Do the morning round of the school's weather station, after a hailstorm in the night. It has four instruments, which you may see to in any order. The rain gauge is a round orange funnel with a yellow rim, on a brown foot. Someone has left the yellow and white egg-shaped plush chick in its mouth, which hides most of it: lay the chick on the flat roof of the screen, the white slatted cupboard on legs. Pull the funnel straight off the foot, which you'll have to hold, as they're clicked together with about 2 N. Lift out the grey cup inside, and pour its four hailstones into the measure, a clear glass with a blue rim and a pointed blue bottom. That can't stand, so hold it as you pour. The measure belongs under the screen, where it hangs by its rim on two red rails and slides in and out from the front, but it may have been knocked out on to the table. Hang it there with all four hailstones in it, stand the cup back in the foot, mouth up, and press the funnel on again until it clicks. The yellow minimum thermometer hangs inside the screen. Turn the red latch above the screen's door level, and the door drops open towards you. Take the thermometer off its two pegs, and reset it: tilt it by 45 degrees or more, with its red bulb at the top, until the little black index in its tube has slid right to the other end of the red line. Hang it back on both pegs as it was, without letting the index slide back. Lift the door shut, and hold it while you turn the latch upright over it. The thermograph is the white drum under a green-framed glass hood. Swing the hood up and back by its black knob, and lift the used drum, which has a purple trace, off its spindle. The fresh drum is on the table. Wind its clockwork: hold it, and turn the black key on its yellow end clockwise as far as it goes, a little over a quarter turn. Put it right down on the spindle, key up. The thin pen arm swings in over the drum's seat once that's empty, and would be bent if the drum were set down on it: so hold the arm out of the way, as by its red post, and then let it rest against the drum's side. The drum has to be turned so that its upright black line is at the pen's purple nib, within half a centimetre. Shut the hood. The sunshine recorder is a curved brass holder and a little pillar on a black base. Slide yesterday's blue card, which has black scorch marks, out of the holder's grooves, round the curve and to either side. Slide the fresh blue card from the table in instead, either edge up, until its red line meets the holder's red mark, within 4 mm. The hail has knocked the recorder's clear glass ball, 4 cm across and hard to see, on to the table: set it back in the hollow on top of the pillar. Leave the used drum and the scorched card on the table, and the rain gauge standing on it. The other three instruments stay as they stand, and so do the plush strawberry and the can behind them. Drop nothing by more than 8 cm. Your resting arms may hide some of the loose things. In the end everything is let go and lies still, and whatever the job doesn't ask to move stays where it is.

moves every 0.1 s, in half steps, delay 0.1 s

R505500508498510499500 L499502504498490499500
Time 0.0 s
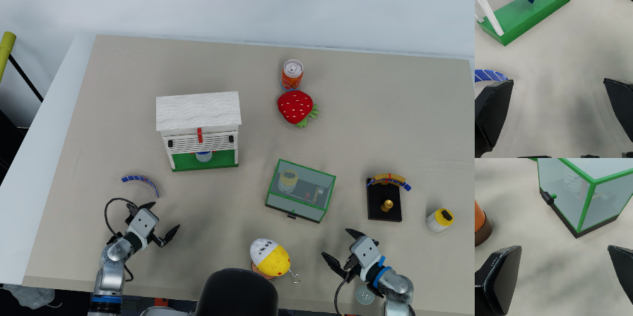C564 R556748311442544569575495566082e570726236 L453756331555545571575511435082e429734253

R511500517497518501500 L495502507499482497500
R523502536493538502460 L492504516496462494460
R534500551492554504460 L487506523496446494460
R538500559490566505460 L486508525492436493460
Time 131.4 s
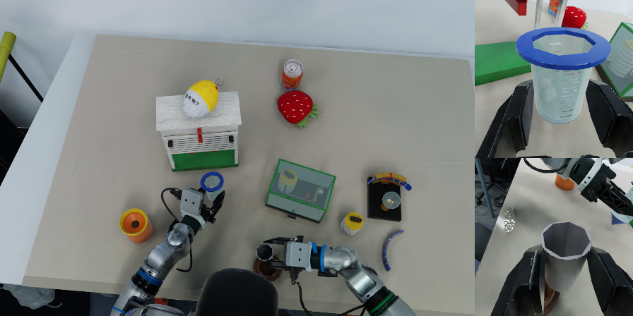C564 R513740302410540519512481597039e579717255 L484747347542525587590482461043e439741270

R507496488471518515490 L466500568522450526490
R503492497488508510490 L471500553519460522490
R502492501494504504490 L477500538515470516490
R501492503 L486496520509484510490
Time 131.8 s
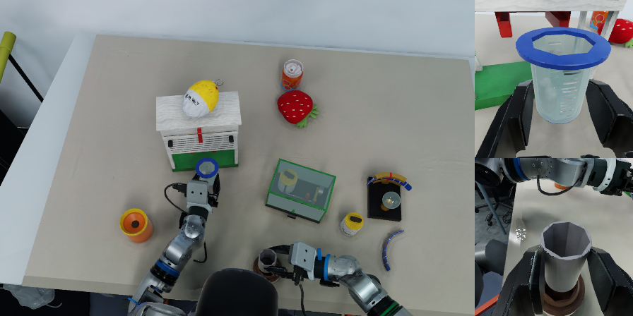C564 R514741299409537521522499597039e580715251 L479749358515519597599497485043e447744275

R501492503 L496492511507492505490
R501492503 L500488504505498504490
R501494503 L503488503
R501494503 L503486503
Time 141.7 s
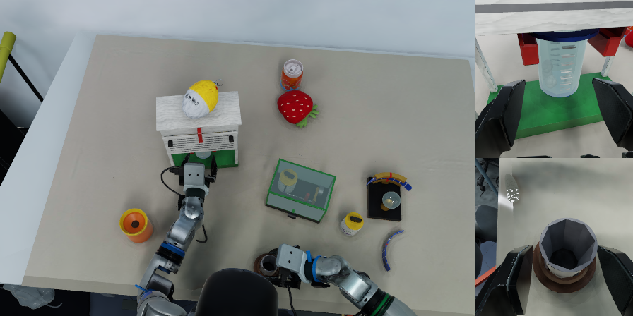C564 R516754298424562518524501597060e580714256 L474749369508516598600501492061e450741283

R529480496501500503500 L467434428498514499500
R550468491502502507500 L452414429496524500500
R562482489509502533500 L433408423495532502521
R559500492519500558500 L428418418492536499521
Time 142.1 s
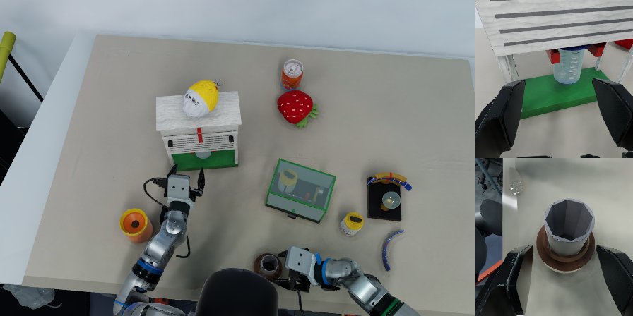C564 R522752295423561517524503597060e581711252 L466739356515519597599502484065e437738273

R551510500524500556500 L416438411492540499513
R546512502522500538500 L412446409494540500500
R528506500513498518500 L405470411496540499500
R514504497504500508500 L402486414500538500500
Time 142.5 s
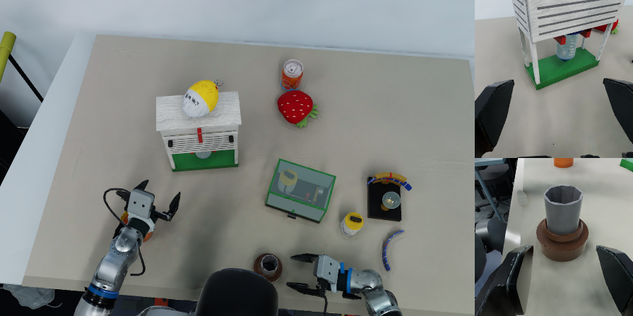C564 R529754295408533522524501597060e579717245 L452733339538528588592500461081e423727257

R505500498 L400520420499536502500
L402546420498534506500
L410570426497530507500
L414590427493526508500
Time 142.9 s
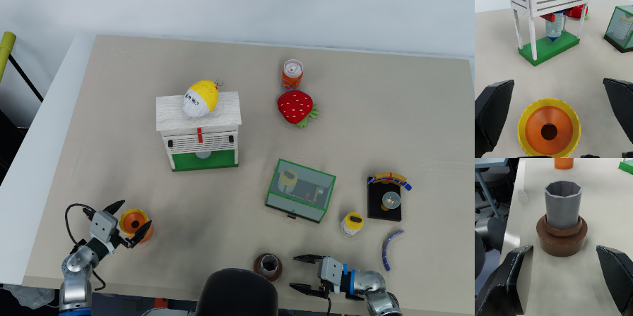C564 R530754294408532522523500597060e578718244 L437737325557528577580498441081e422723246

L436582442493520508500
L452564456493514506500
L472536472494506504500
L482518485
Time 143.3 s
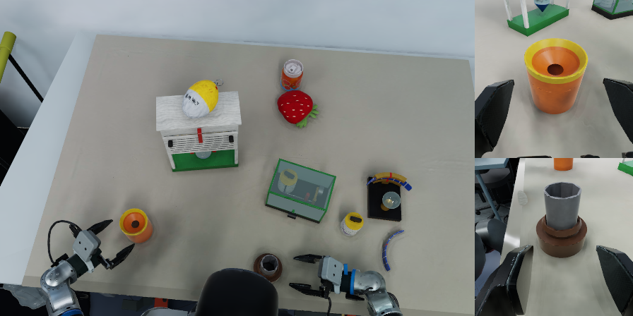C564 R530754295408531523524500597060e578718244 L428749317566531569572500431081e423726248

L491506490
L492502493
L492502493
L491500495
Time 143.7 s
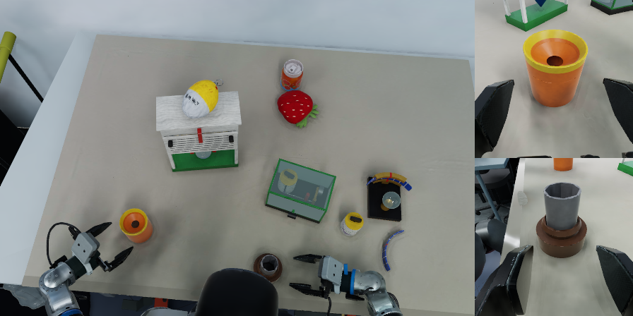C564 R530754295408531523524501597060e578718244 L428751316566532568572500430081e423727249

L493498497
L494498498
L496498500
hold
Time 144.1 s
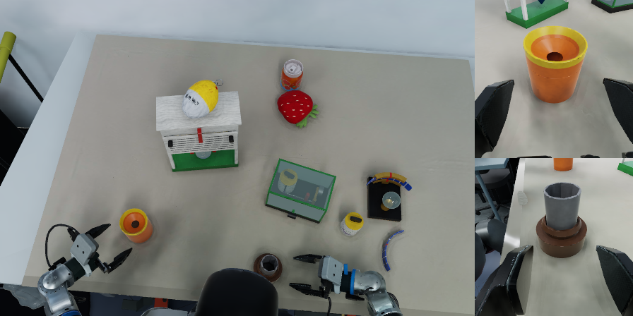C564 R530754295408531523524501597060e578718244 L427751315565533568572499431081e423726248

hold
hold
hold
L504502506
L508504512
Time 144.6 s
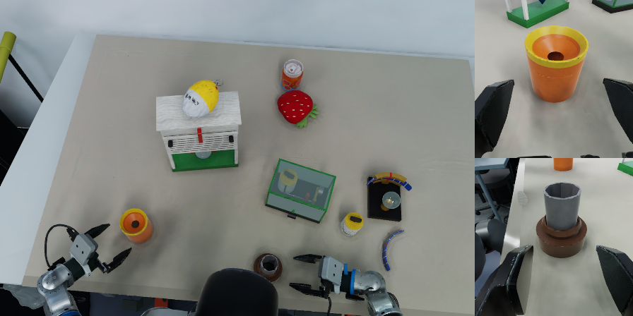C564 R530754295408531523524501597060e578718244 L427751315565533568572499431081e423726248

L519512522
L529520530
L538522536
L539526534
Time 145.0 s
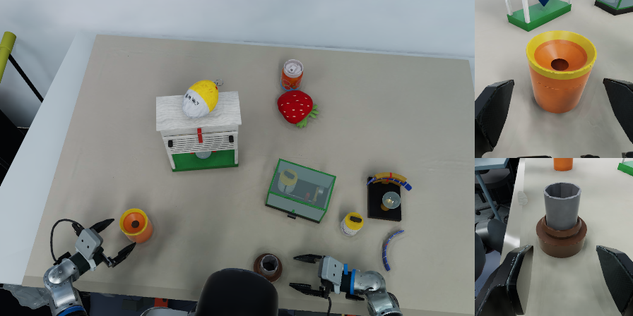C564 R530754295408531523524501597060e578718244 L429752320565532569573500431081e424728250

L533522525
L526520516
L516514508497502501479
L509508504497502501479
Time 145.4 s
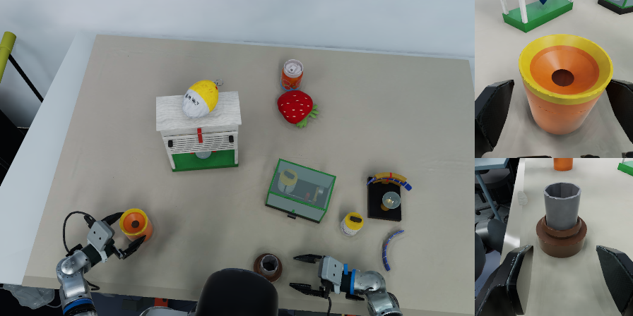C564 R530754295408531523524501597060e578718244 L434754324565533568572499431077e425729253

L504506500499500502487
L504506500499500502493
L504504500500500500493
L504504500498500499493
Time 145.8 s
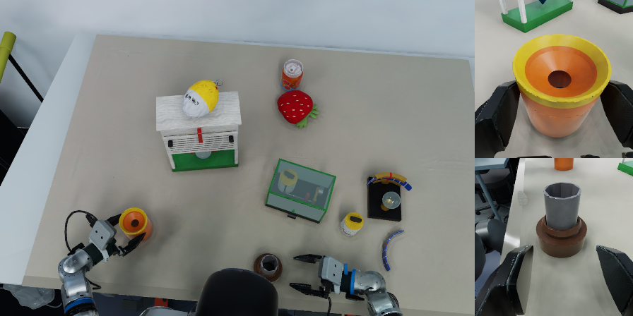C564 R530754295408531523524501597060e578718244 L434755325565533568572500431067e425730253

L503504497
L503504499
L503504499
L503504499
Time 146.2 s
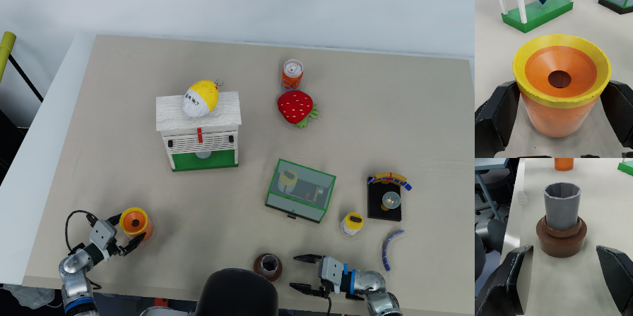C564 R530754295408531523524501597061e578718244 L435755325565533568573500431067e425729253

L501504498
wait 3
L501492498
L501480498
L518452503500506500490
L533424510502512501490
L573406521506524500490
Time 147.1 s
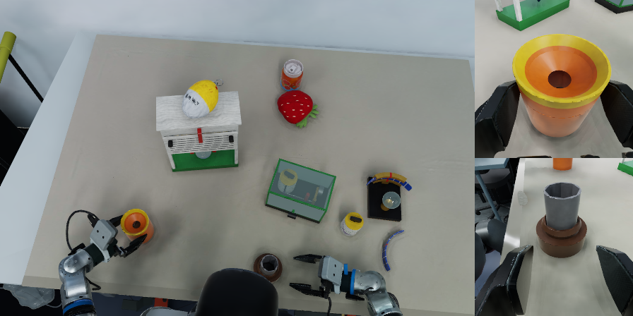C564 R530754295408531523524501597061e578718244 L436752324566536566571497430067e423727252

L606406525507532498490
L633416516506540496490
L642424504503544497490
L645436488501546496490
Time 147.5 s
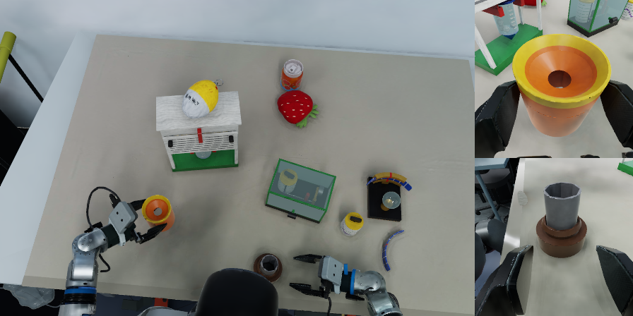C564 R530754295408531523524501597061e578718244 L454738327578535552556499417067e420722258

L645442478501546498490
L644456462499546497504
L645466450499548497500
L640482435497548497490
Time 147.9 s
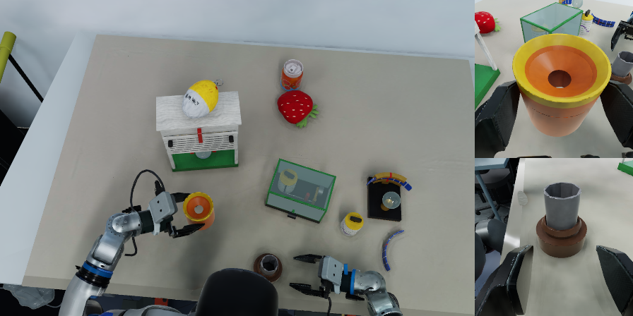C564 R530754295408531523524501597061e578718244 L479729324590533529531500405067e420719269

L637492425498546499490
L629506414497544501490
L625512406497544501504
L607524410497540501500
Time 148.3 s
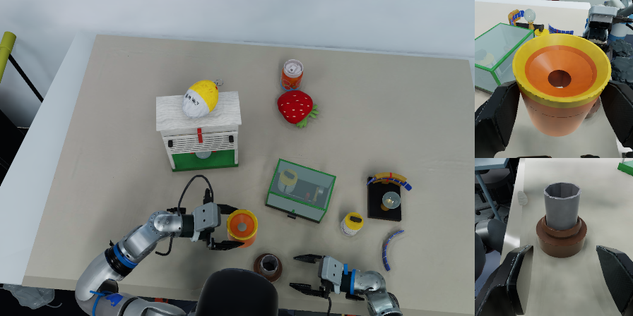C564 R530754295408531523524501597061e578718244 L504727311595532503503500400067e426722282

L589532416499534502490
L551532449501520503490
L526524476504510501490
L507510498504502500504
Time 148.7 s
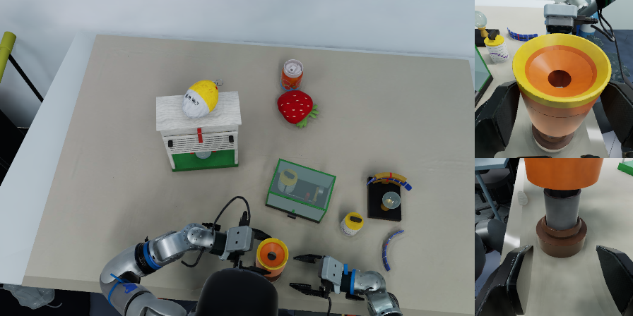C564 R530754295408531523524501597061e578718244 L517732298593533484485497401067e435727288

L506498502
L502492505503500497490
L502490505
L502490505
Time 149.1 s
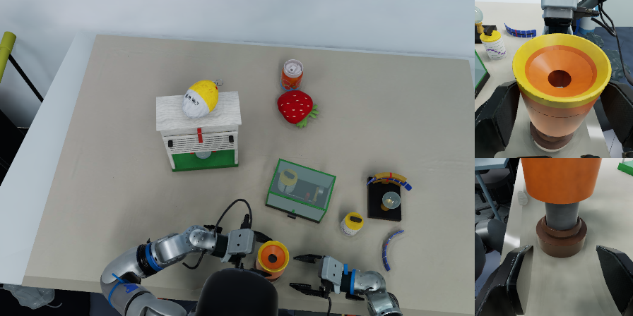C564 R530754295408531523524501597061e578718244 L518734297593534484484497401067e435728288

L502490505503500497504
L502490505
L502492505503500497490
L501496503
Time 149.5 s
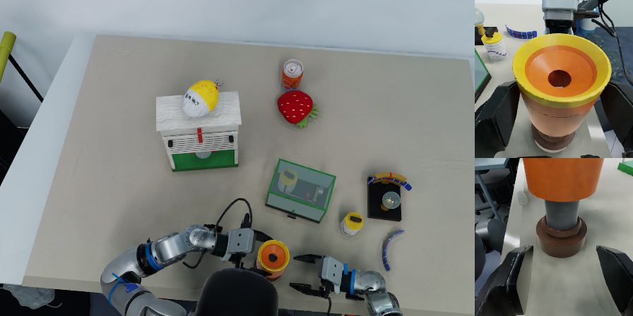C564 R530754295408531523524501597061e578718244 L518733298593533484484498401067e435728288

hold
L500498500500500500504
hold
L500500500500500500490
